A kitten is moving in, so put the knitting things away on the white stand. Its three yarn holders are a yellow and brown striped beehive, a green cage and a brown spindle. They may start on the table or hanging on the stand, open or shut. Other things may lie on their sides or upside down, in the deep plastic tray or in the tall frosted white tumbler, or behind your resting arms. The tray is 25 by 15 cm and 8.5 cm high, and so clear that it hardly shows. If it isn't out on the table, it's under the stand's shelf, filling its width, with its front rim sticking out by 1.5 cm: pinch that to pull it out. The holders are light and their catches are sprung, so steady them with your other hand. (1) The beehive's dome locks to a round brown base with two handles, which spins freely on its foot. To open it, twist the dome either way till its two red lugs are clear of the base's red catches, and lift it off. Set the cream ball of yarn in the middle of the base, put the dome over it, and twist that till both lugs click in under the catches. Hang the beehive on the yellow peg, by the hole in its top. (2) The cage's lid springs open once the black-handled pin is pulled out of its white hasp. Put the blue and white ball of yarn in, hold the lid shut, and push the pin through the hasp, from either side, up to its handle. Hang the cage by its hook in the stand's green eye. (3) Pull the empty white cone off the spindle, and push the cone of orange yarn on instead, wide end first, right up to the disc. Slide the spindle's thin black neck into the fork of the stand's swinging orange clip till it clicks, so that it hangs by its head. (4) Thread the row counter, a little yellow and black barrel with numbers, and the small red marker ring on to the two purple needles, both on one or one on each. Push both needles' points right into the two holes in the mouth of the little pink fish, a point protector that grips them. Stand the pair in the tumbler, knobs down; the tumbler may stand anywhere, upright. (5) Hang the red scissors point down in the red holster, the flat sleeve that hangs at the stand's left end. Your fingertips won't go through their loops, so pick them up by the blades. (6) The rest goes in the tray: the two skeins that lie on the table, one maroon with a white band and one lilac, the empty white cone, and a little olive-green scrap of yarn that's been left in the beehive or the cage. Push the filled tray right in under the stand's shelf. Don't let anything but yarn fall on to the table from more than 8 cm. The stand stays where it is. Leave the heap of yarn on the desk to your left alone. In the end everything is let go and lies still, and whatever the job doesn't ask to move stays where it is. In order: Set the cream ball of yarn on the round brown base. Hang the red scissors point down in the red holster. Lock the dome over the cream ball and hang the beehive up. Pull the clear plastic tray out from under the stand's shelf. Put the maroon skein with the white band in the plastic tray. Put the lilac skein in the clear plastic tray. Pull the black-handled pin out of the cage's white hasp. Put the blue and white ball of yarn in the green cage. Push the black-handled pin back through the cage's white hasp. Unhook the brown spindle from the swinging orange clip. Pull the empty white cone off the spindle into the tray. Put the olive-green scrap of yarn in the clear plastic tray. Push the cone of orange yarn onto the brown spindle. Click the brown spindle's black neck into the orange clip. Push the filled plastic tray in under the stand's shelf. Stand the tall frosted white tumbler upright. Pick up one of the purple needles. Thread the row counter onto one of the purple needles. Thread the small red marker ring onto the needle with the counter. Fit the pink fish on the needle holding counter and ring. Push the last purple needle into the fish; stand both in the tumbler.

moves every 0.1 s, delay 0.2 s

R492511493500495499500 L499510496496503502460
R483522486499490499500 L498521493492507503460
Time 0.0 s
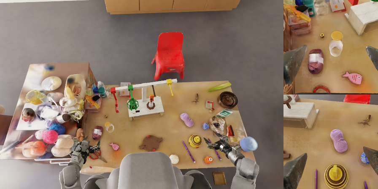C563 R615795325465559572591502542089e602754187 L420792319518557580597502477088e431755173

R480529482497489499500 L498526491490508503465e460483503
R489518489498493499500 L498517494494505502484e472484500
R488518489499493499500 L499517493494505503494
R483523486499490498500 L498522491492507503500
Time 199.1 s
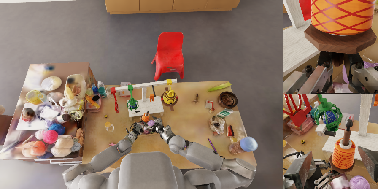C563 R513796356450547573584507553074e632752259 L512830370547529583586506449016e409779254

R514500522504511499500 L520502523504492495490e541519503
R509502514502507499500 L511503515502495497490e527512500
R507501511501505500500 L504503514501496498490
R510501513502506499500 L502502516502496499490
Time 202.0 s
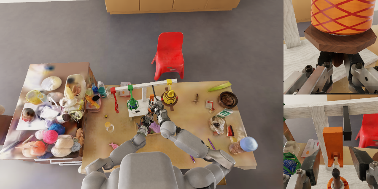C563 R519785389472540587595501530049e616765273 L522830387535518592593500464016e430787262

R497504505
R497504504
R497503504e500495509
R497503504e501494509
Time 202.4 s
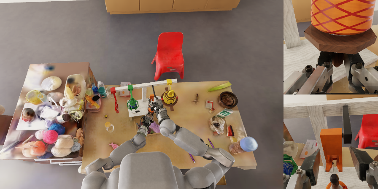C563 R519786392472540587595501530049e616765276 L522830387535518592593500464016e430787262

R500502503
R501502501
hold
hold
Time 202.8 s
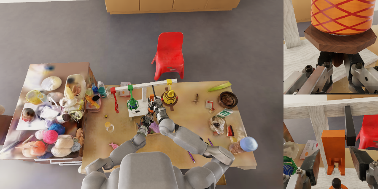C563 R518786393472540587595501530049e616764278 L522830387535518592593500464016e430787262

R501501499499500500492
R501501500500500500492
R501499500500500499484
R500500500500500500484
R499499500500500500484
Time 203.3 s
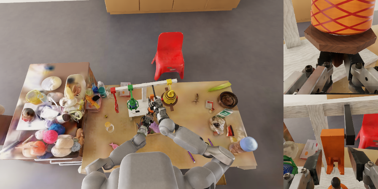C563 R518787393472541587595501530039e616764278 L522830387535518592593500464016e430787262

R499499500500500500484
R500500500500500500484
R500500500500500500492
R500500500500500500492
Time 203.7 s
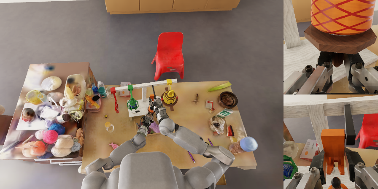C563 R518787393472541587595501530030e616764278 L522830387535518592593500464016e430787262

R500500500500500500492
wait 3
L498501504
L496503509
L495501512
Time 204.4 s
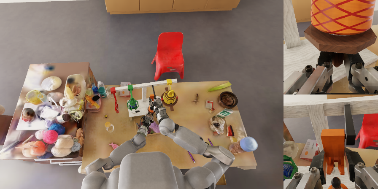C563 R518787393472541587595501530030e616764278 L522830387535519592593500464016e431787263

L496500512
L497499511
L497499510
L496500510
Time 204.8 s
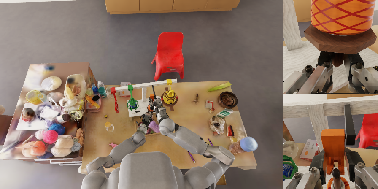C563 R518787393472541587595501530030e616764278 L522831392535519592593500464016e431787265

L496500510e498496512
L497500507e497496511
L496499506
L496500507
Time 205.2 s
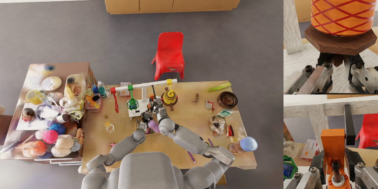C563 R518787393472541587595501530030e616764278 L521831395536519592593500464016e432786268

L496500508
L495500508
L495500507
L496500507
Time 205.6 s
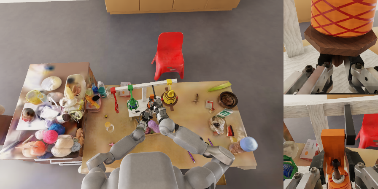C563 R518787393472541587595501530030e616764278 L521831397536519592593500464016e432785270

L497500505e497496509
L496500503e496496507
L495500502
L496500502
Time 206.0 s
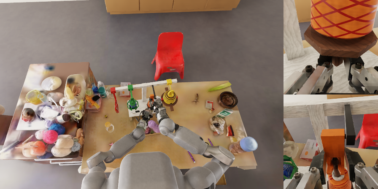C563 R518787393472541587595501530030e616764278 L521831399536519592593500464016e432784272

L496500502
L496500502
L496500502
L496500501
L496500501
L496500501
L496500501
L496500501
L497500501
L498500501
L498500501
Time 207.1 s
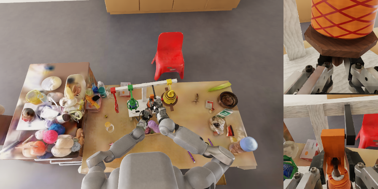C563 R518787393472541587595501530030e616764278 L521831399536519592593500464016e431784273

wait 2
R500500500500500500540 L499500501500499500540
R500500500500500500540 L499500500500499500540
R500500500500500500540 L504501498500501500540
R500500500500500500524 L507501496500502500540
R500500499500500500512 L507502496500502500532
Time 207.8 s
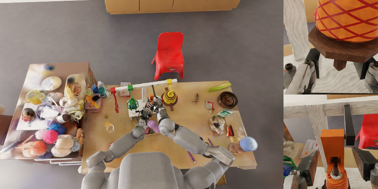C563 R518786393472541587595501530068e616764278 L518830400533518593594500466053e431784273

L507502496500502500521
L507502496499502500508
L508501496
L508501496
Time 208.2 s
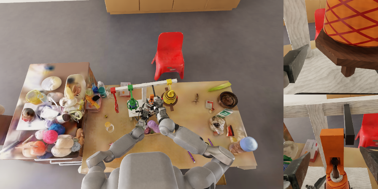C563 R518787393472541587595501530080e616764278 L518830400533518593594500466085e431784273

L508501496
L508501496
R504494488 L503498482
R509489475 L498495468
R510486468 L495496461
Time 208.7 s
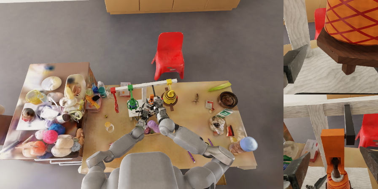C563 R519786391473541587596501530080e617763276 L518829399534518592594500466085e429784271

R506491479 L501496473
R505498478499499500500 L496496477
R508504471498499500500 L486494474
R508506465497499499500 L481496469499500501500
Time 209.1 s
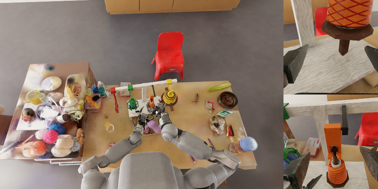C563 R522782381472541587595501530080e622760271 L513828388534518592594500465085e421783264

R505504478 L493496479
R503510480497499500500 L491496483e489498482
R504519475495499500500 L479497482e483495478
R504524469494498499500 L470500479499499500500
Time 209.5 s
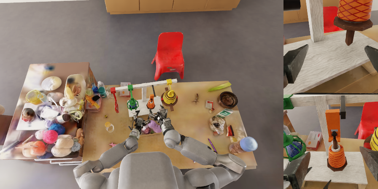C563 R524784371472544585595502531080e627757265 L506826380534518592594500466085e413781257

R503516479497498500500 L485498485
R503516480497498500500 L487497485
R504520474495499499500 L479496483499500499500
R503524469494498499500 L472499480
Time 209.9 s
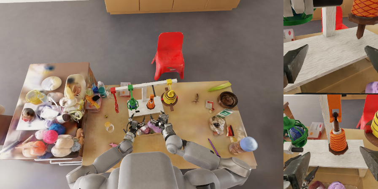C563 R526793360470549582594504533080e631753260 L493825373532519593595500468085e404777249

R502516479496498500500 L486498486
R503516480497499499500e505496487 L486499486499500500500e490492484
R504519475496499499500e505496484 L479497482e486489480
R504524469494498500500 L472498479
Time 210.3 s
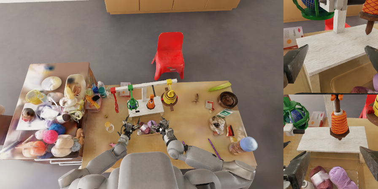C563 R527798352469553579594504534080e633750256 L484825369531520593595500469085e398773244

R504515481496499500500 L484499486499500500500
R503516480496499499500 L486498486
R503519474496498500500 L480497482499500500500
R504524468495498500500 L472500480
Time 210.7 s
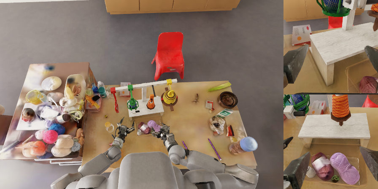C563 R528805343468558575593506535080e635748252 L474823364530520593595500470085e391767239

R504517479496499499500 L485499486499500499500
R502518480496499499500 L485500486e492489486
R502522477495499500500 L479498482499500500500e489484483
R503528471494499500500e502498486 L471500479
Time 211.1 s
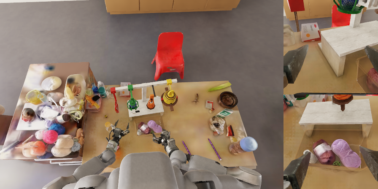C563 R529812334467561572593508536080e637745249 L464822358529521594596500471085e385760234

R503519481496499499500e501499489 L485499486
R501523487495500501500 L485500486499500500500
R498528490495501502500 L479498483499499499500
R498535487494502501500 L472500480
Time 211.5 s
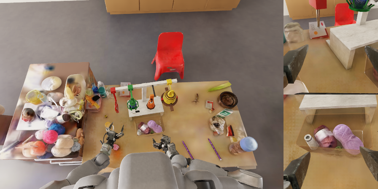C563 R529821326465566567592511537080e637746246 L453821353527521594596500472085e380752230

R497524489496501501500 L484500486
R495524498496502502500 L484502486498500500500e496487489
R492530504496503502500 L478502482e495484487
R490535507496503502500e481529491 L471504479499499500500
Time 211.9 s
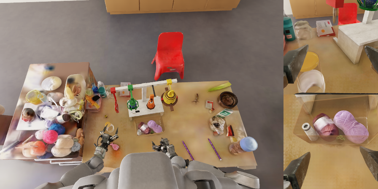C563 R528832323465569563593515534080e634751244 L443821348526522594596500474085e376744227

R493523504497502502500e487519492 L483505486
R495522508497504502500 L489517489498500501500
R491528513497504503500 L488526490498499500500
R488530516497504503500 L486533488e511516486
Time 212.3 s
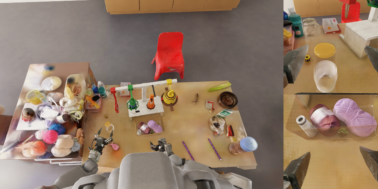C563 R525843325466572561594520529080e628759242 L434822343524523594597500475085e375740224

R493520512498503502500 L493523490e511514485
R494515510498503502500 L495520494
R494515510498503501500 L499520497499499501500
R494514510499502501500e486514497 L501521497
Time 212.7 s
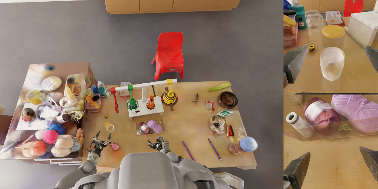C563 R522852329466573560594524524080e622766243 L429831340523524594597500476085e378745220

R495512508499502501500e489511496 L502517497e513516489
R497511505 L503514497e514515488
R497509504499501501500 L500513496
R497506505 L501511497
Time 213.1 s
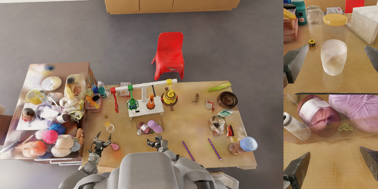C563 R520857332467573559594525521080e618770243 L429837340522524594597501477085e382750218

R498505505500501501500 L503509498
R497504504 L504508498e511510491
R497505504499501501500 L504508497e512511488
R497505504 L501509496
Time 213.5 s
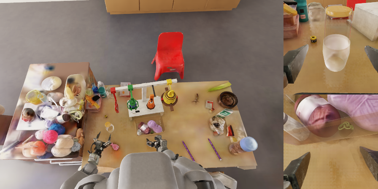C563 R519859333467573559594527520080e616771243 L428840340522524594597501477085e384753216

R498503504 L502507497
R499501502 L504504497
L504502498e504503496
L505502498e504503496
